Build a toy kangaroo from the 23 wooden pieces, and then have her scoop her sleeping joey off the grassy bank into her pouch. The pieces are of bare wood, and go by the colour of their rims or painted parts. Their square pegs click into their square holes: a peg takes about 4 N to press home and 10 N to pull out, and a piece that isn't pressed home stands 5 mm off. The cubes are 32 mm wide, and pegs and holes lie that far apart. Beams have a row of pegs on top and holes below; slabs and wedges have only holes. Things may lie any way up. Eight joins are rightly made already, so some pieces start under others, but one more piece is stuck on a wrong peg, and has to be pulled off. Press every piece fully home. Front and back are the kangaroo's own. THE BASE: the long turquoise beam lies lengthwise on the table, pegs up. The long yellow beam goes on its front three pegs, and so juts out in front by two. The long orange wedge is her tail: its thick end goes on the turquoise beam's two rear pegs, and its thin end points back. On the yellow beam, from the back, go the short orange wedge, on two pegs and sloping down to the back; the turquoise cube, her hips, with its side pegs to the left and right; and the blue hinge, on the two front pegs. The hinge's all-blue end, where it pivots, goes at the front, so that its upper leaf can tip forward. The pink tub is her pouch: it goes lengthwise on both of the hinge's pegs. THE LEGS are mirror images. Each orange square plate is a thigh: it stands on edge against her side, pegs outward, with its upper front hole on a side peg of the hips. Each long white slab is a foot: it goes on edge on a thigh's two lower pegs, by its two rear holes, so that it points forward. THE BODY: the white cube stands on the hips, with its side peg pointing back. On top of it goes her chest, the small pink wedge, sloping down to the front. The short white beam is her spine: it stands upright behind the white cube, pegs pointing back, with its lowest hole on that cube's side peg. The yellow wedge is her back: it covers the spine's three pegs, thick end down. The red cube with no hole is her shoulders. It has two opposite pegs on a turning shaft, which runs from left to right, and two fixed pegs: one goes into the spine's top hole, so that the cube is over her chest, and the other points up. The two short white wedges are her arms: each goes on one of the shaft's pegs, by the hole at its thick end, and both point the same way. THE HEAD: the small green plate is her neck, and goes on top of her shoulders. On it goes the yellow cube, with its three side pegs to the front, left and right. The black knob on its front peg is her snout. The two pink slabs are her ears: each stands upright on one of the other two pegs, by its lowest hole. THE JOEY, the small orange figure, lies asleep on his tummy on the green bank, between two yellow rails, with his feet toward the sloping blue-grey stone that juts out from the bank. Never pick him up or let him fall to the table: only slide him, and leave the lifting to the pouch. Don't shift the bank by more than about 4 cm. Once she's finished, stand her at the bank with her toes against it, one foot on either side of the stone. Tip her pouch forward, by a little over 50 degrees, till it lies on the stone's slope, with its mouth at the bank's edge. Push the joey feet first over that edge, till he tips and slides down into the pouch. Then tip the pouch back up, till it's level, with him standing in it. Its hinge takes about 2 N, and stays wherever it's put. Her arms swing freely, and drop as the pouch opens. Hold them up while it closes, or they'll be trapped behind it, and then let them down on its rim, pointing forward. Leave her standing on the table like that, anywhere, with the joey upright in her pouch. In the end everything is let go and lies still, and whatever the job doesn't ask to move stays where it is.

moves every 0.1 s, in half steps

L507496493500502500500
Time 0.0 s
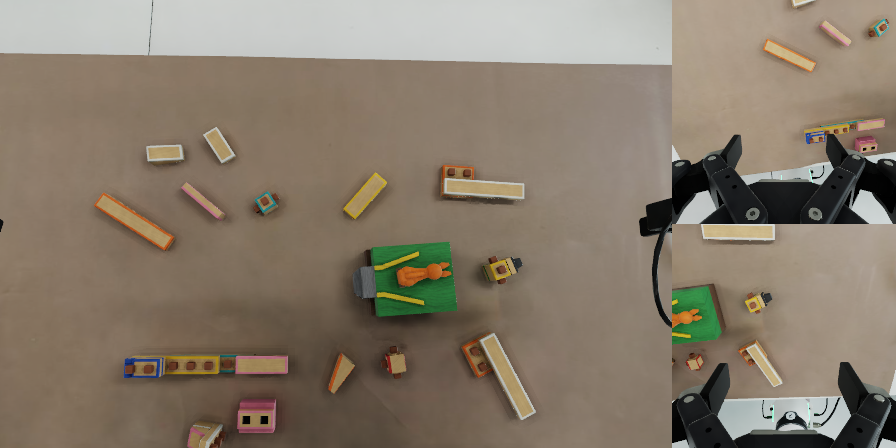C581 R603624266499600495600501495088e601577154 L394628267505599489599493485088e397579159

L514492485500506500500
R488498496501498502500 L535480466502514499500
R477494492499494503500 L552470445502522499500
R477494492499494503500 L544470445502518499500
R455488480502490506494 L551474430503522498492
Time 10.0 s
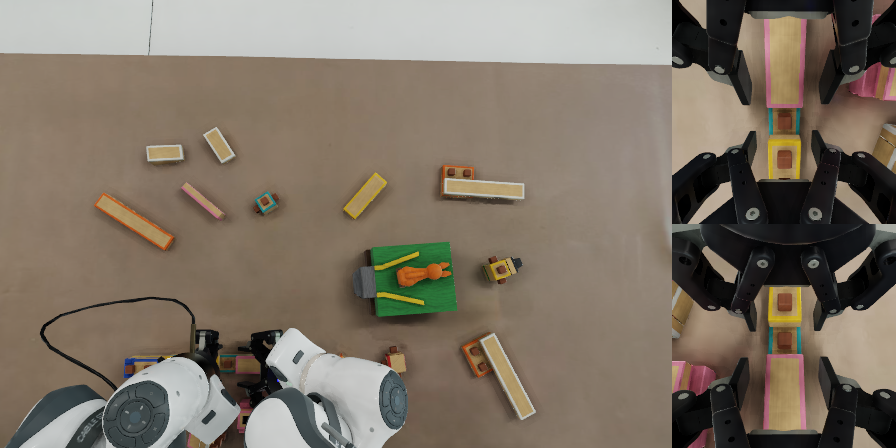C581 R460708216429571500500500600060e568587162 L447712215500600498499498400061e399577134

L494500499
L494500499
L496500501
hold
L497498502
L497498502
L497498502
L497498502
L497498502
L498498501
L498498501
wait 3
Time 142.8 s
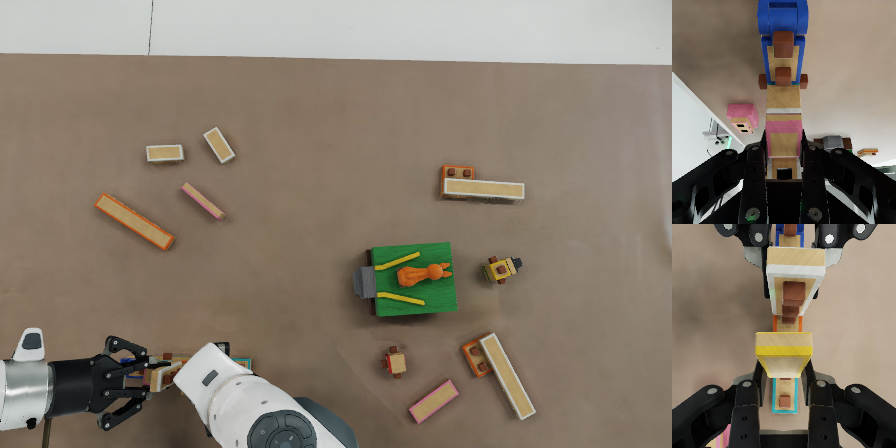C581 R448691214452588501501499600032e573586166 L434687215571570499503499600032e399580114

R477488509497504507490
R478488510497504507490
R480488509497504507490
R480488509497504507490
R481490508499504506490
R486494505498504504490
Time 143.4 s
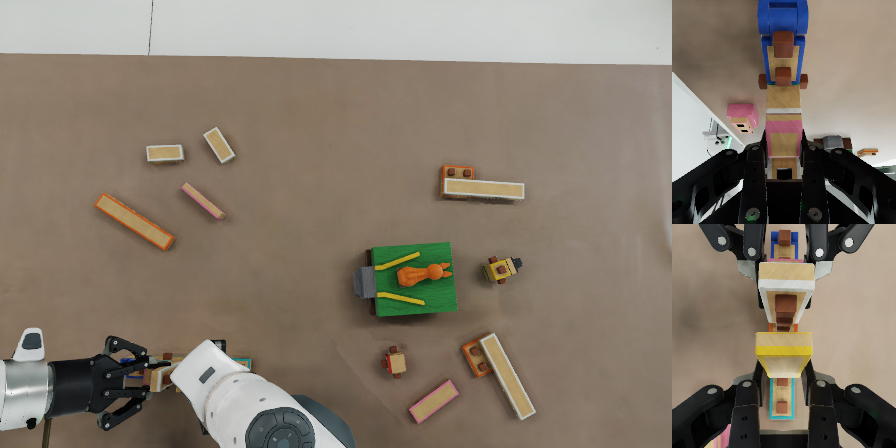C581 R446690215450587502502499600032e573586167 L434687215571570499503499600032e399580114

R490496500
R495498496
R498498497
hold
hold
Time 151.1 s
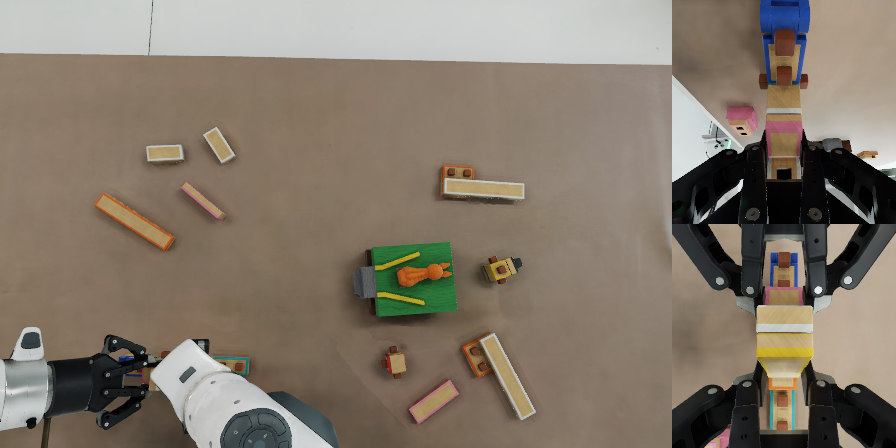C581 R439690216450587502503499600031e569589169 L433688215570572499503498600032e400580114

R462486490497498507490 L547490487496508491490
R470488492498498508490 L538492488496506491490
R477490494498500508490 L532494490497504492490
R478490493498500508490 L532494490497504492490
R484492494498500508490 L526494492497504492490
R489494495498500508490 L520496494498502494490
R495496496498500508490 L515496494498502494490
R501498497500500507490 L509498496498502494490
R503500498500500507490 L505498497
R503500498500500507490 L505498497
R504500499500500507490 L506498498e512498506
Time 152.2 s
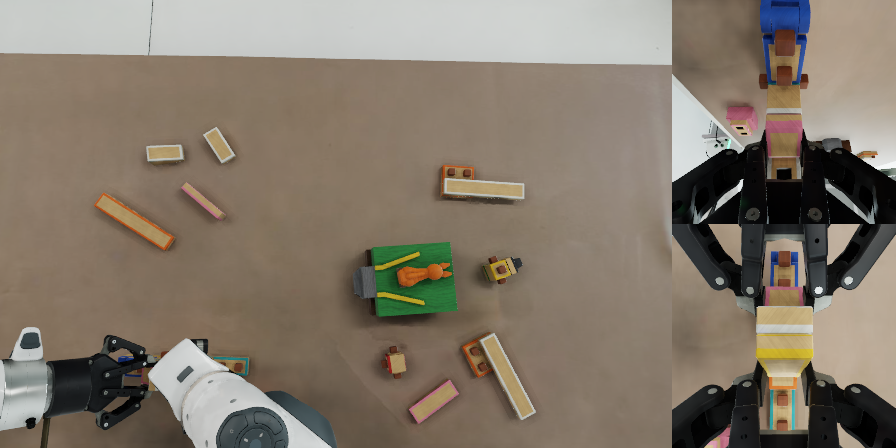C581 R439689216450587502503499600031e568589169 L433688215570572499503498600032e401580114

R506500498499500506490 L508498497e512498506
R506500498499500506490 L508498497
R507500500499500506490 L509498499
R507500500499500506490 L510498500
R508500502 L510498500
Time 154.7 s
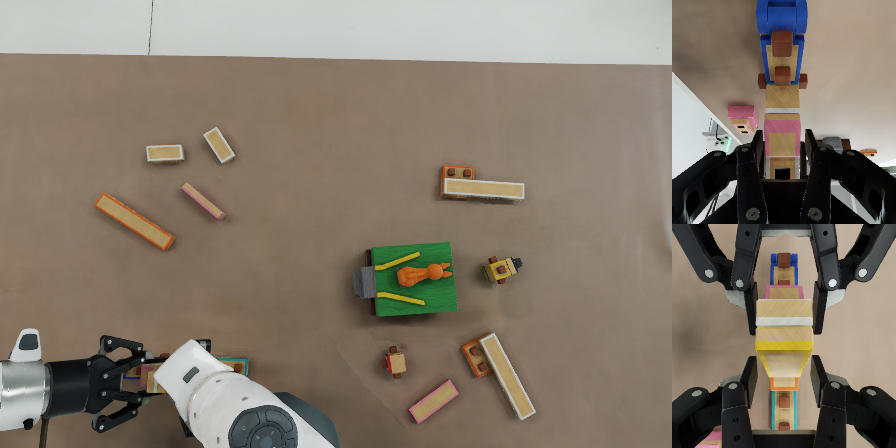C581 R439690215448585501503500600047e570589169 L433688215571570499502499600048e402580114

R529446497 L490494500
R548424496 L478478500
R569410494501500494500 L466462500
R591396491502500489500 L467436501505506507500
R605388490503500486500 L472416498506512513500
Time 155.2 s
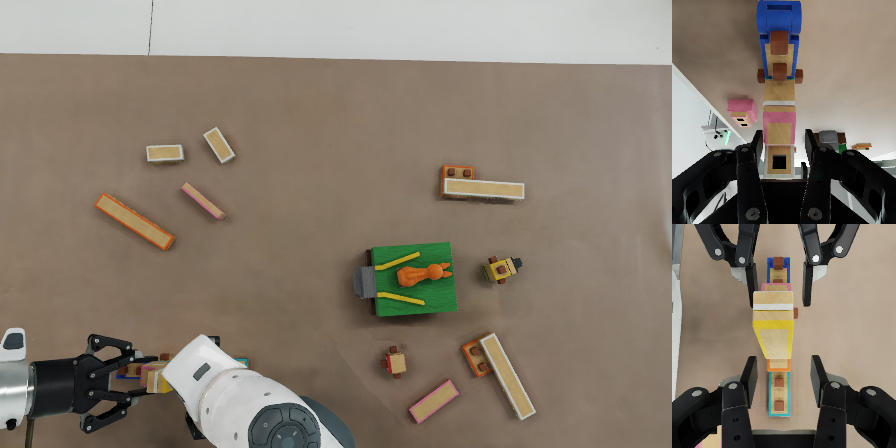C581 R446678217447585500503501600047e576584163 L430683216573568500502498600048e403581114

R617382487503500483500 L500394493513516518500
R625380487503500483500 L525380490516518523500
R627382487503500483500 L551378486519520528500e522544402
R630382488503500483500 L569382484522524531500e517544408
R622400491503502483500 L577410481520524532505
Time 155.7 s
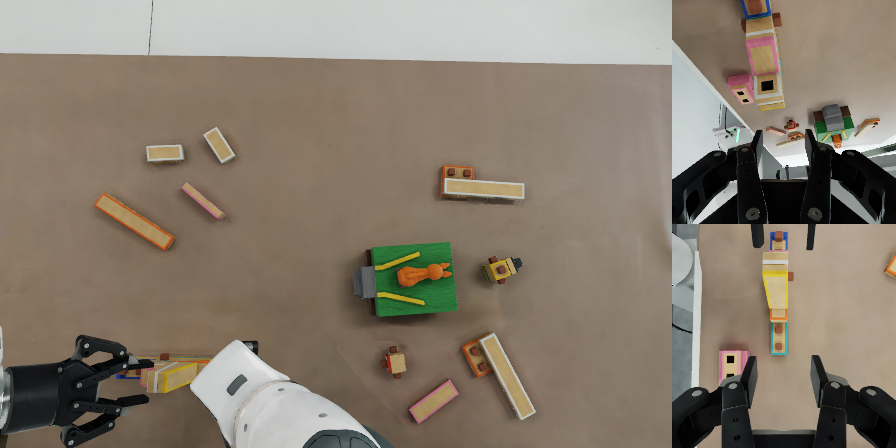C581 R466659217456590500502501600047e585577144 L438662217569573499515487598048e406584104

R614416489503502483500 L576434484519522531505
R604432489503502486500 L570456485517520527505
R603446487501500487500 L572476489517522527500
R605454490501500487500 L576486494518522526500
R608458491500500486500 L581494497519522528500
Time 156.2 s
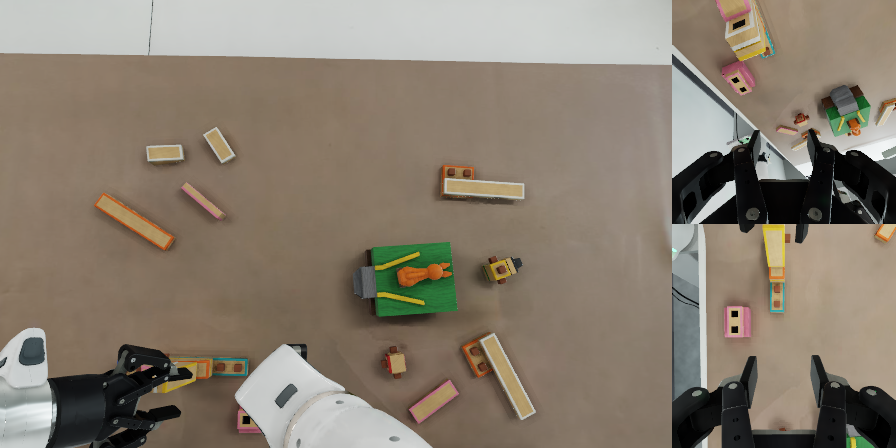C581 R483649218464593500502501600047e591576132 L453655215560580497532480592053e407587099

R610460490501502484500 L585496500521522527500
R611460488501502484500 L589498502520522525500
R614462489503502483500 L588498504520522525500
R618464491505502482500 L592498507517524525500
R622464493506502481500 L594500510514524524500
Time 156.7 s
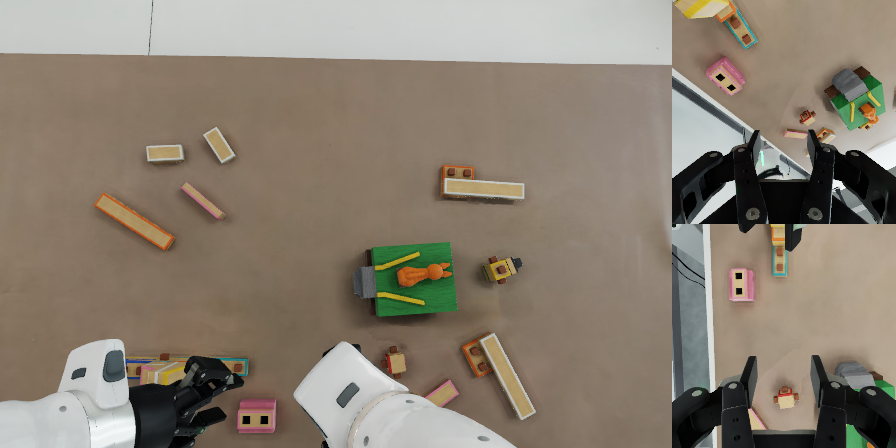C581 R500644218470595498502503600047e594576125 L470654213550587498549474583053e408587099

R626466495507502478500 L594500513514524524500
R626466495507502478500 L595502514514526524505
R626466495507502478500 L596500516514526524505
R624466497507502478500 L598500515514528524505
R626468495507502478500 L600498514514528524500
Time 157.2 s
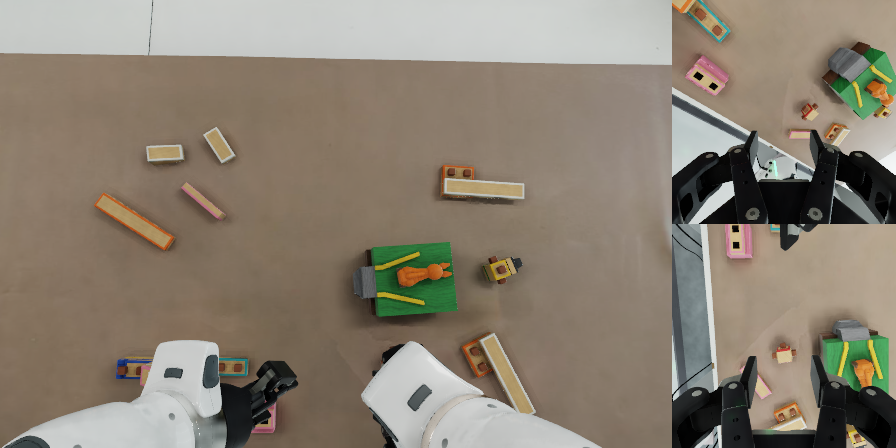C581 R518639218478598498502503600047e598577119 L486655213539592498565474571058e410584107

R626470495505502479500 L602498514513528523500
R624472497505502479500 L602496514513528523500
R626480495505502479500 L603498516512528521500
R626488495505502479500 L605498517512528521500
R624494492506502481500 L601498520511526519500
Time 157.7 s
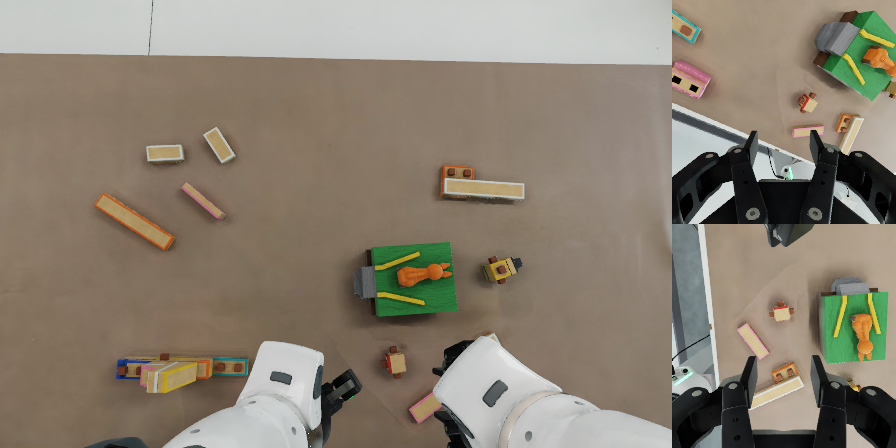C581 R536637220487599497501503600047e600578114 L503656212527596497581479555058e413580120

R624502492506502481500 L594510520511526516500
R625506491506502481500 L590522521510524515500
R624510489506502484500 L584532520510524515500
R617510489506502484500 L576550518509524513500
R610508490506502484500 L572562516508522512500
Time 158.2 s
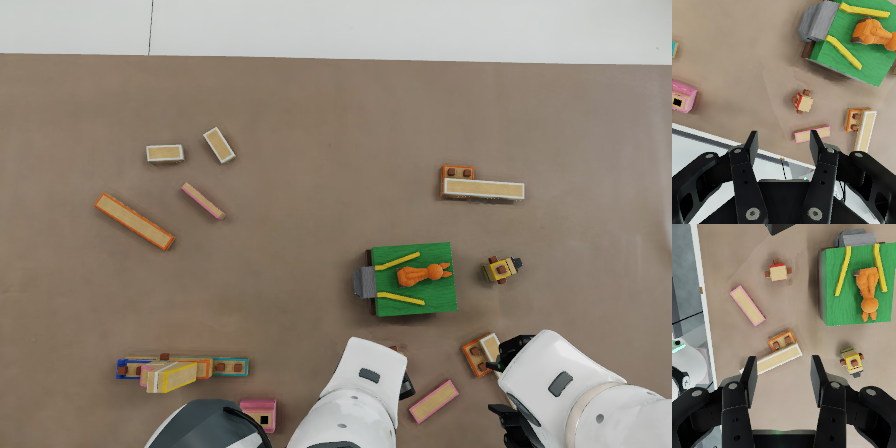C581 R554641220493600498501502600047e602579110 L515663213516599499591486540058e415579137

R601506488506502484500 L566570515506522508500
R584500488505502487500 L565576513505520507500
R570496488505502489500 L566578510505520507500
R561494489505502489500 L569582508505520507500
R549490490505502489500 L563558503502516503500
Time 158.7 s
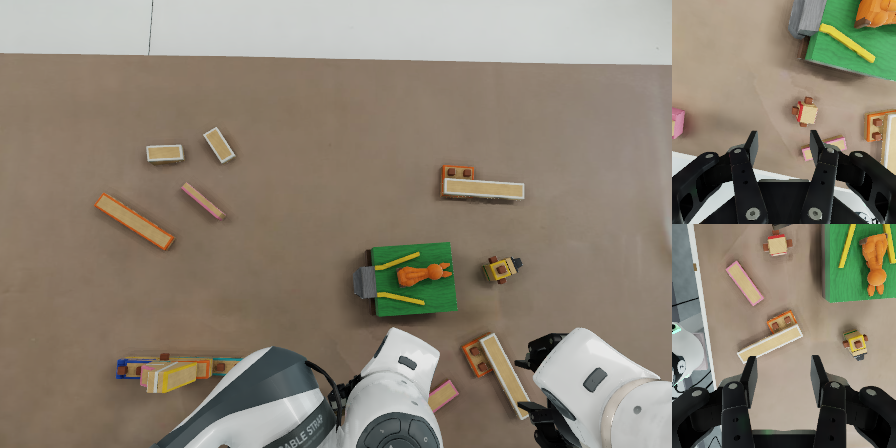C581 R563643220495600497501503600047e603580107 L520679214507600499596493528058e415581159

R541488489505502489500 L566560500501516502500
R534486489506502491500 L561560507504516502500
R534486489506502491500 L557560509508514504500
R534486489506502491500 L556552507507512503500
R532486490506502491500 L553546507508510502500
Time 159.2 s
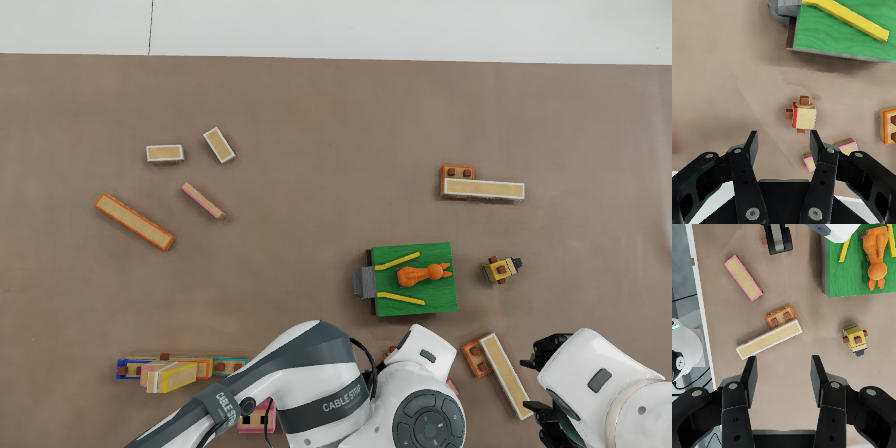C581 R565643220497600498501502600047e603581107 L525691213503600496598498518058e418588173

R526488489504502492500 L550536509508508502500
R518490490504502495500 L544530511510506500500
R508496494 L541522510509506499500
L538518510509504499500
L538514510509504499500
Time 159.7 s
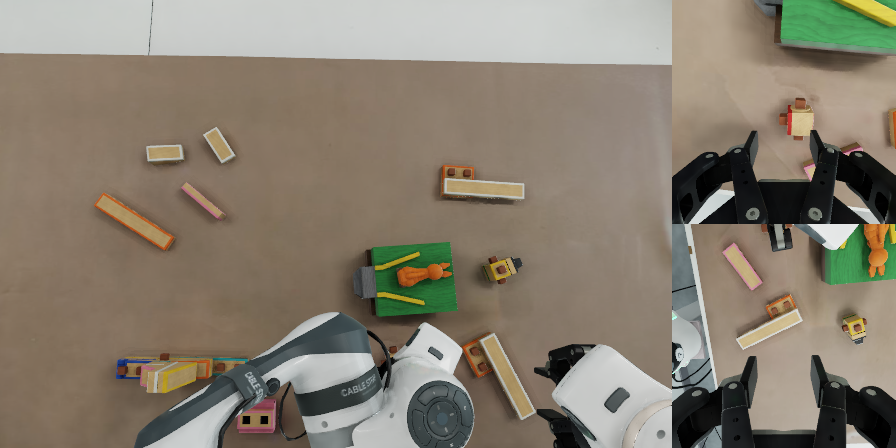C581 R568641218500600501502499600047e603582103 L527697213501600495599500514058e421591178

R498502504 L537510511510504498500
R496502505 L537510511510502498500
R497500507 L537510511510502498500
R496500505 L535510512510502498500
R496500505 L535506512510500498500
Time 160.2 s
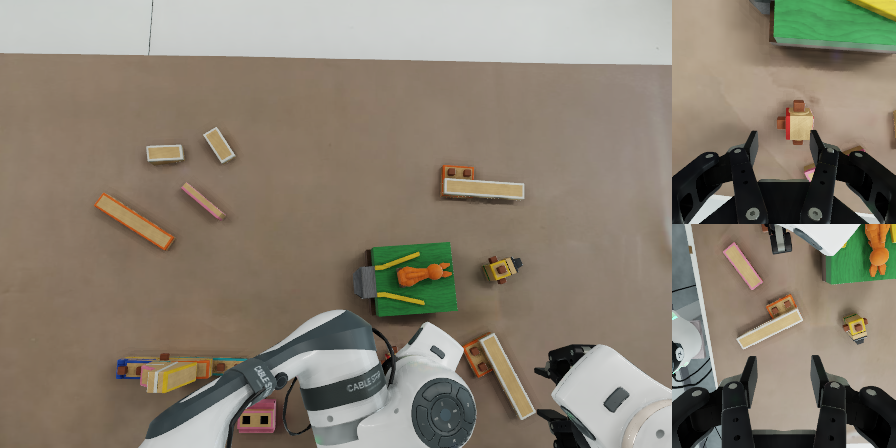C581 R568641218500600500502500600047e603582103 L528700213500600495599501512058e422593180

R496500505 L534502510510500498500
R496500505 L534498510509500496500
R496500505 L534496510511500495500
R496500505 L532496512511500495500
R496500505 L531496510512500496500
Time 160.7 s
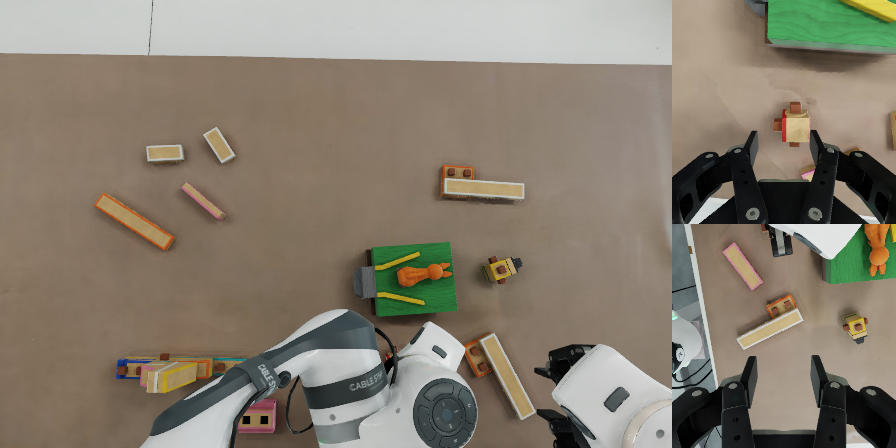C581 R568641218500600500502500600047e603582103 L529700214501600497599500513058e423593180

R496500505 L526496506509500499500
R496500505 L519498504
R496500505 L512500504
R496498505 L503500505
R498498504 L498500504
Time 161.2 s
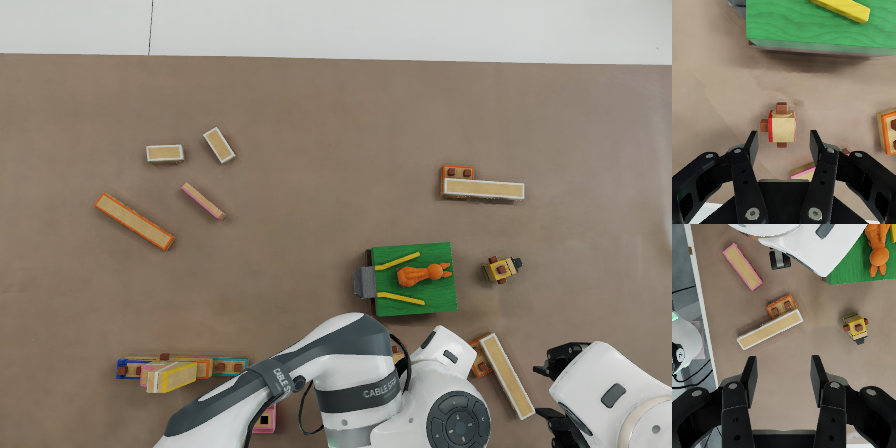C581 R568642219500600500502500600047e603582104 L533700215502600500599498513058e424594181

L494500502
L494498499
L496498498
L496498498
L496498498
L496498498
L496498498
L496498498
L496498498
L496498498
L496498498
L497498499
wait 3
L497504502
L497510502
L497516502
L495522503
L495528503
L497530502
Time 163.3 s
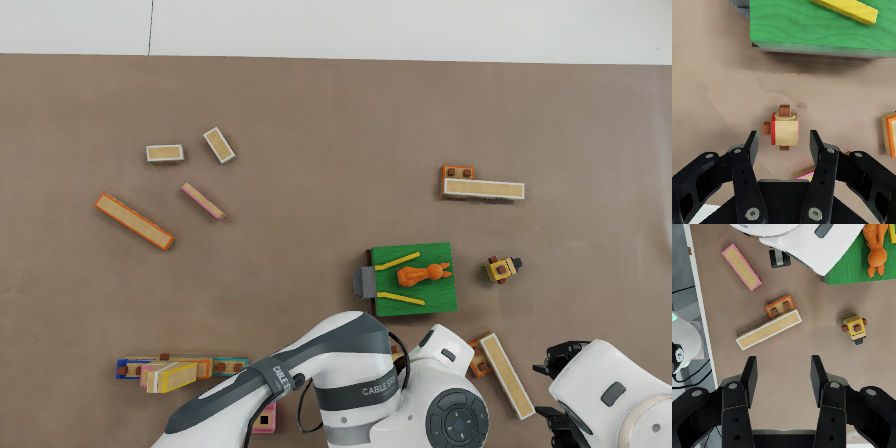C581 R568641219500600500502500600047e603582104 L532701215500600500599500512058e424595181

L500530500
L504530499
L507526500
L510522500
L510520500
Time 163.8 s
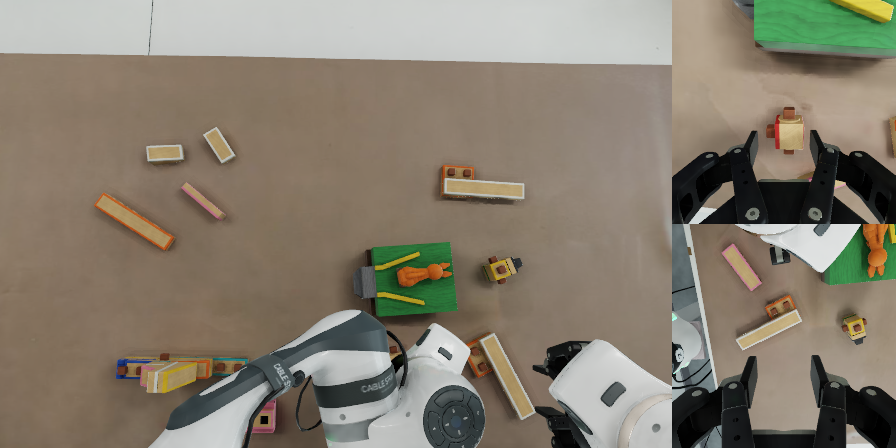C581 R568641219500600500502500600047e603582104 L531703215499600500599501512058e425595182

L510518500
L510518500
L510518500
L509516499
L506512498
L504506499
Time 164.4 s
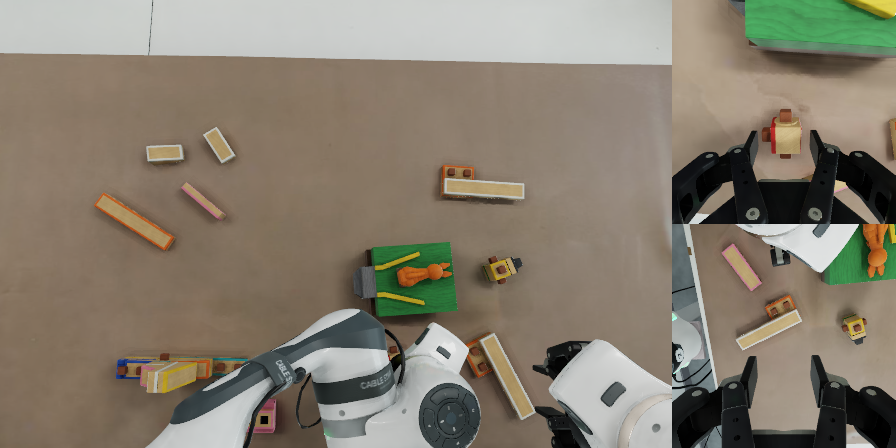C581 R568641219500600500502500600047e603582104 L532706215501600500599499512058e425596182

hold
L501496502
L501496502
L501496502
L501496502
L499496503
L499496503
L499496503
L499496503
L499496503
L499496503
L498496501
hold
L497498499500500500460
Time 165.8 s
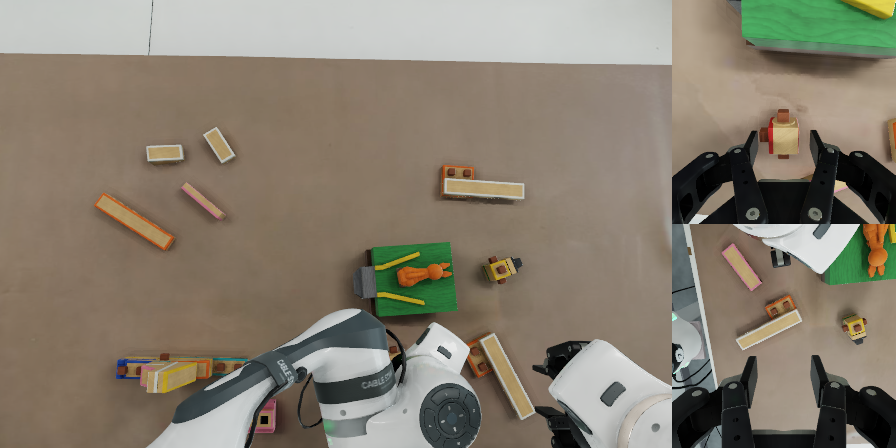C581 R568642219500600500502500600047e603582104 L532706215501600500599499513057e425596183

L497498499500500500460
L497498499500500500460
L497498499500500500461
L497498499500500500469
L497498499500500500469
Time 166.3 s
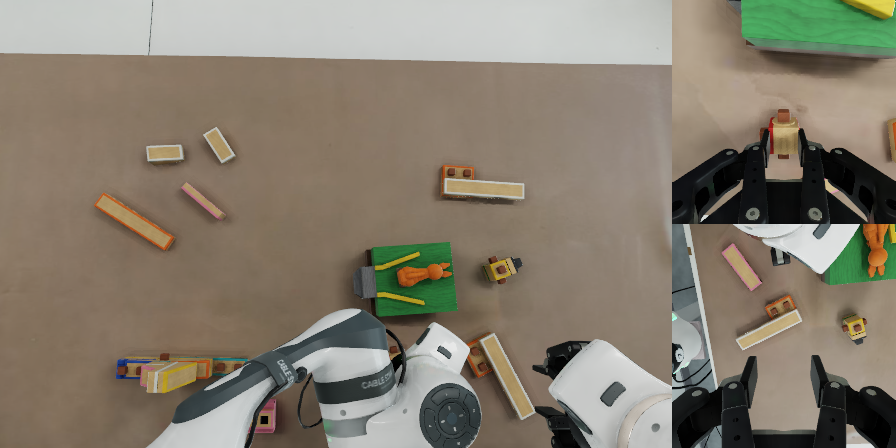C581 R568641219500600500502500600047e603582104 L532705215502600500599498513031e425596183

L497498499500500500469
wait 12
L498502497
L498502497
hold
hold
hold
hold
hold
L505498497
L508498494
L508498494500500500516
L508498494500500500516
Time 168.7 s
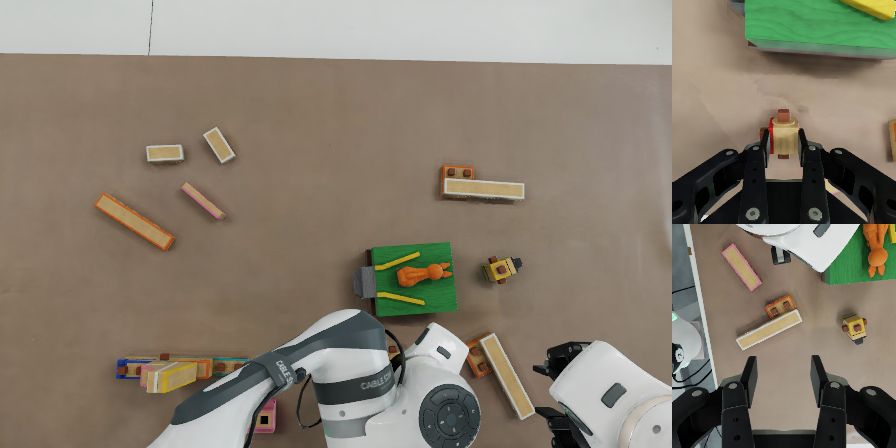C581 R568641219500600500502500600047e603582104 L532705215501600500599499513035e425596182

L508500494500500500516
L508500494500500500509
L508500494
L507500495
L505500497
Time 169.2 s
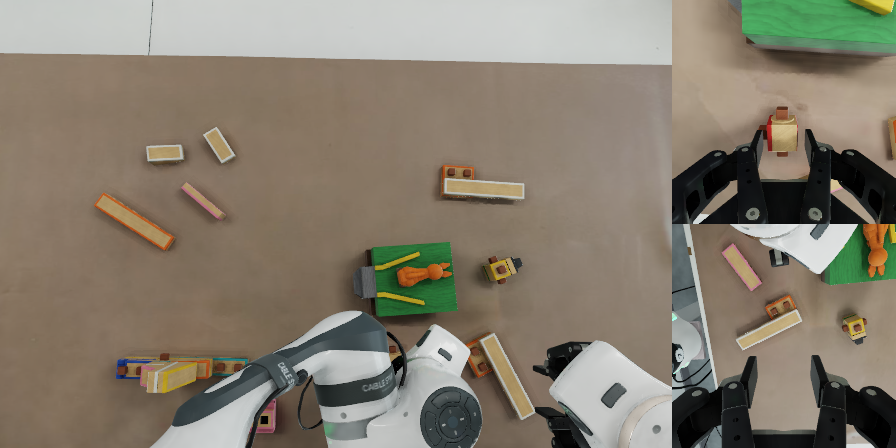C581 R568641219500600500502500600047e603582104 L532705214501600500599499512047e425596182

L504500499
hold
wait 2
L501494504
L501490504
L499478506
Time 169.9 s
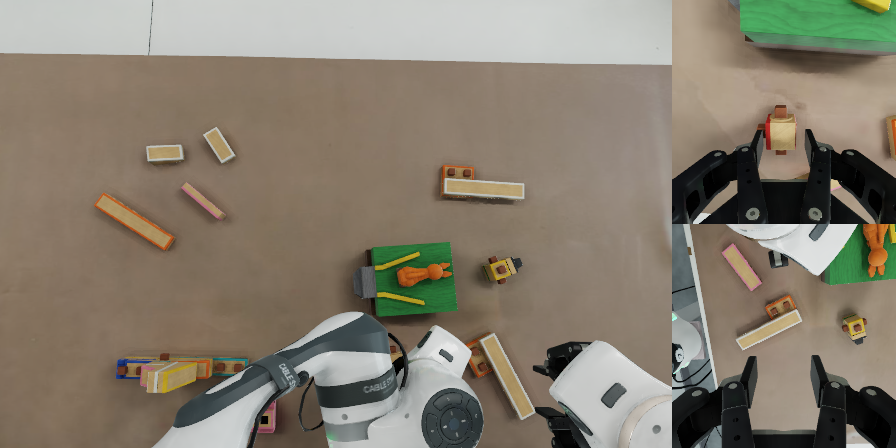C581 R568641219500600500502500600047e603582104 L533705214502600501599498513047e425595182

L496466505
L494462502498500501507
L493460500498500501507
L492472498498502501512
L492486498497504502505
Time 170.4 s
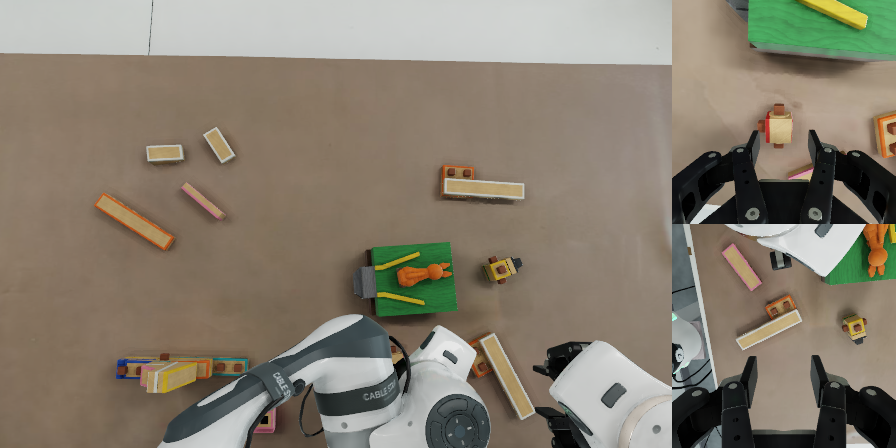C581 R568641219500600500502500600047e603582104 L533700215502600502599498515057e425594180

L492498498497504502506
L492508498494504502500
L492508498496504501500
L492508498496504501500
L492508498496504501500
L492508498496504501500
L492508498496504501500
L493508497496504501500
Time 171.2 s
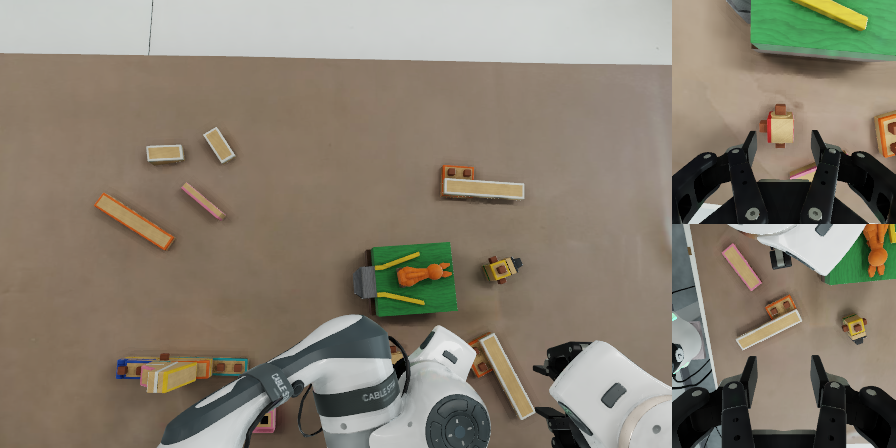C581 R568641219500600500502500600047e603582104 L532700215502600502599498514060e425594179

L493506497
L498504497
L501502497
L504500495
L504500495
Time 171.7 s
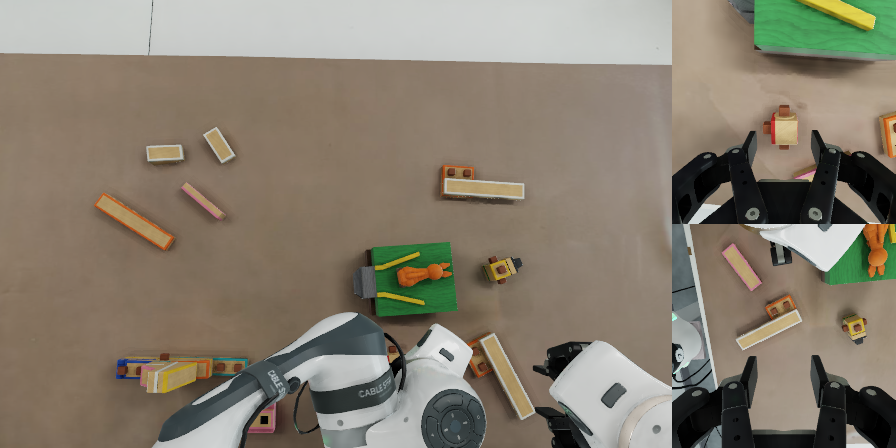C581 R568641219500600500502500600047e603582104 L532700215501600501599498513060e424593180

L503502498
hold
hold
hold
hold
hold
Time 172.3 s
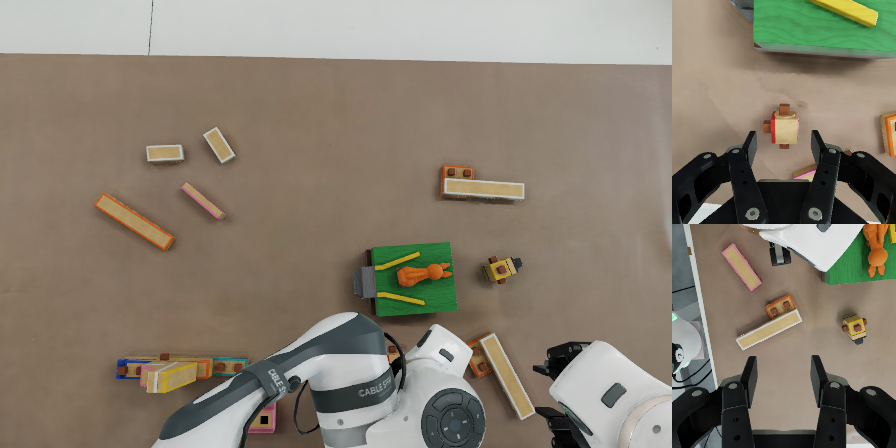C581 R568641219500600500502500600047e603582104 L532700215502600500599499513060e424594180

L503498501
L504498502
L504498502
L504498502
L504498502
L504498502
L504498502
L504498502
L501504502
L499510503
L499518503
L499522503
L499526503
L501526504
L499524506
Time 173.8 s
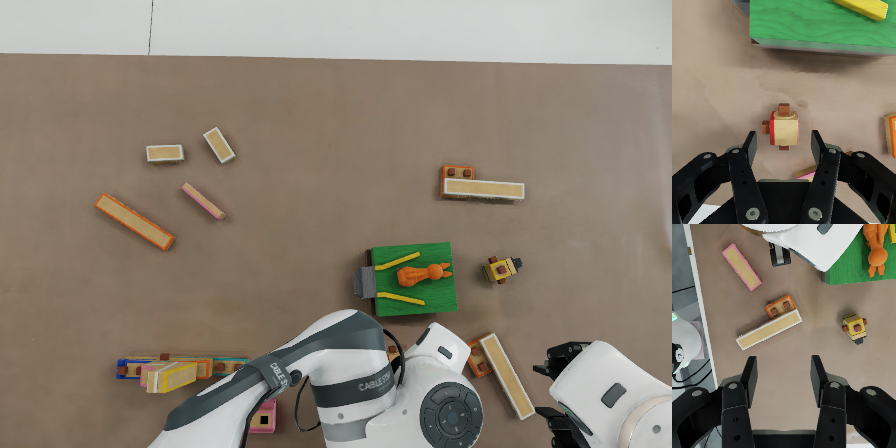C581 R568641219500600500502500600047e603582104 L532703214502600498599499513060e424595181

L499522506
L499518506
L499514506
L499512506506500501500
L497510507506500501500
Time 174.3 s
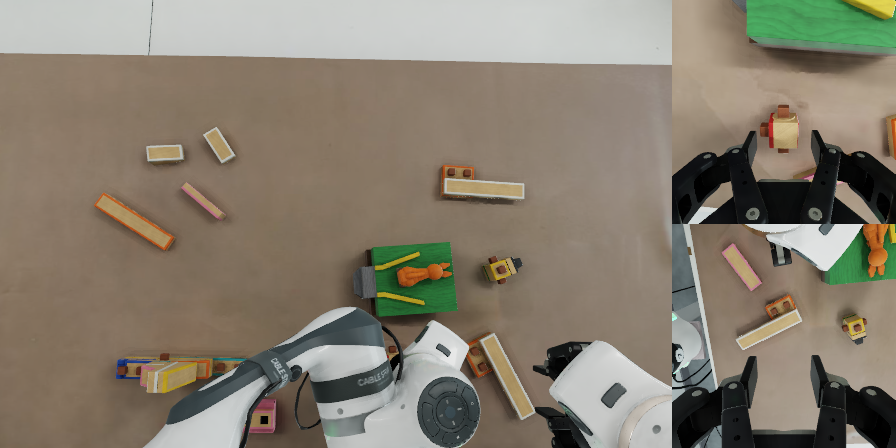C581 R568641219500600500502500600047e603582104 L532704214502600497599498513060e425595182

L497510507506500501500
L498508504506500501500
L498506501
hold
hold
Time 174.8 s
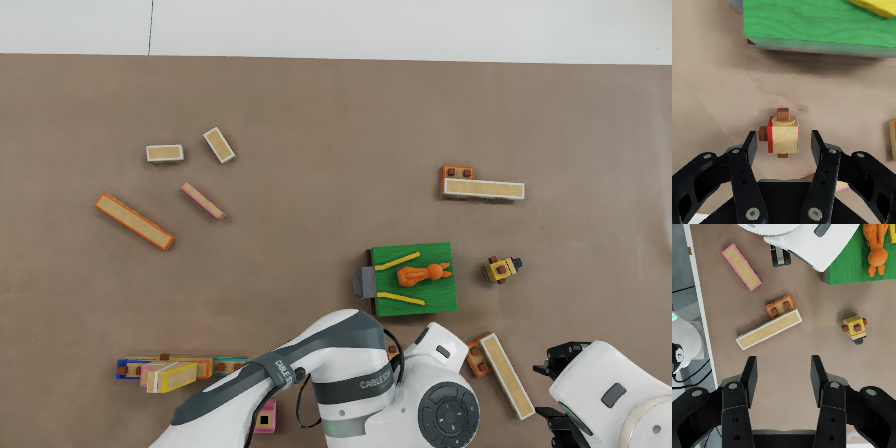C581 R568641219500600500502500600047e603582104 L532706215502600499599498513060e425596182

L497498502
L497496502
L497496502
L498496501
L498496501
L498496501
L498496501
L498496501
L498496501
L498496501
L498496501
L498496501
L498496501
L498496501
hold
L497498499500500500460
L497500499500500500460
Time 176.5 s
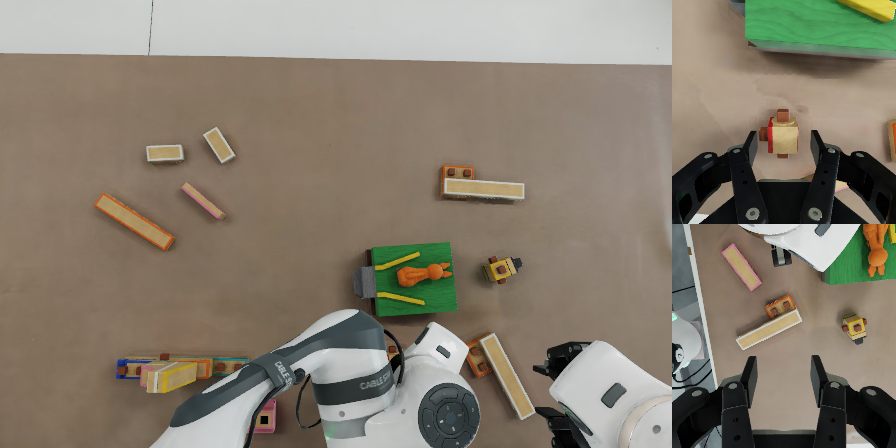C581 R568641219500600500502500600047e603582104 L532705215502600500599498513051e425595182

L497500499500500500460
L497502499500500500460
L497502499500500500469
L496502498500500500469
L498502497500500500469
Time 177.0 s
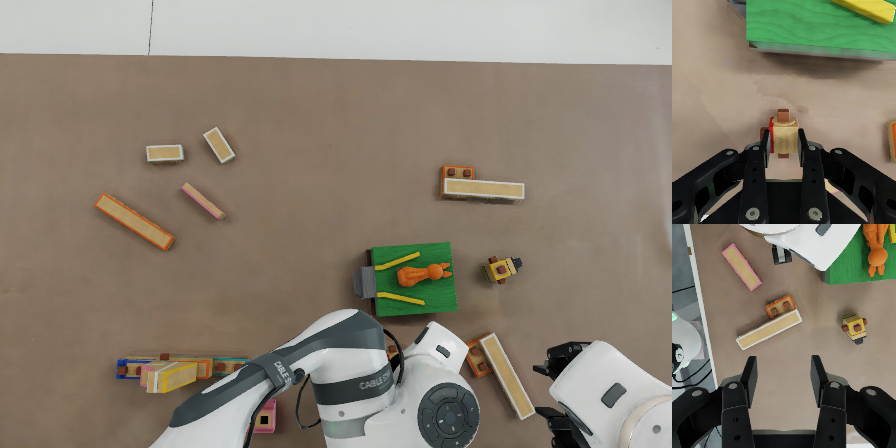C581 R568641219500600500502500600047e603582104 L532705215502600500599498513031e425595182

L498502497
hold
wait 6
L499494498
L499486498
L499460498
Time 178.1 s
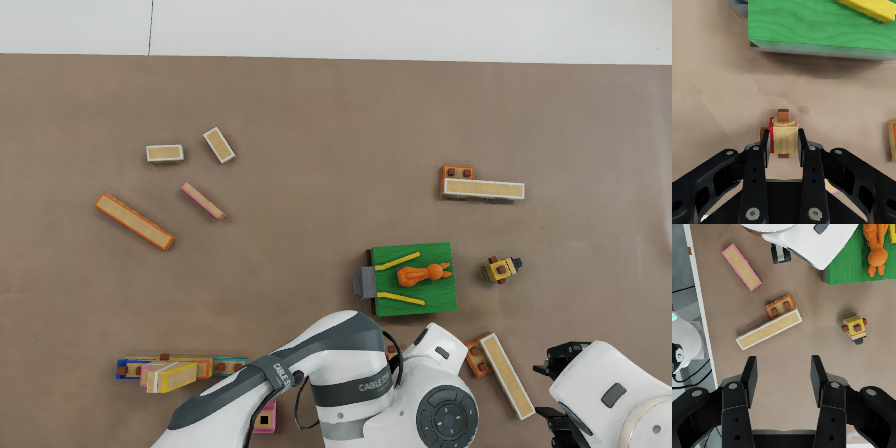C581 R568641219500600500502500600047e603582104 L532705215502600501599498513031e425594181

L499434498
L501408497
L499390496
L503386498
L505382497496504501490
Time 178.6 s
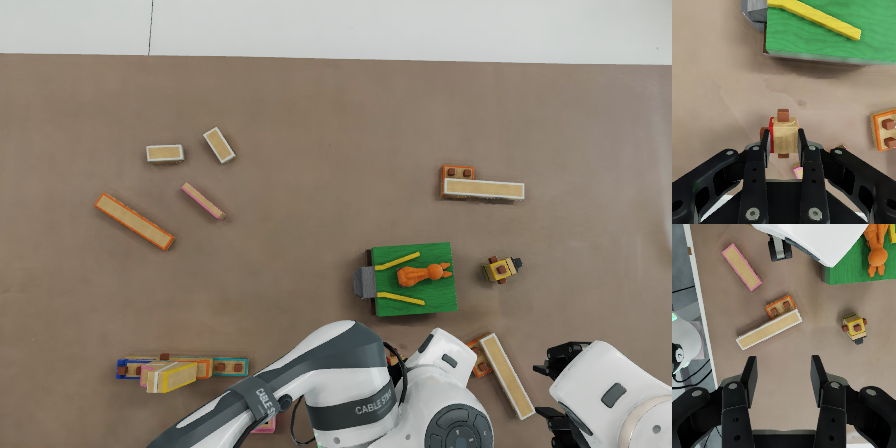C581 R568641219500600500502500600047e603582104 L531691215501600503599498515031e422590175

L508384497493504500490
L508384497493504500490
L509410496492504498490
L509410496492504498490
L508406494491504497490
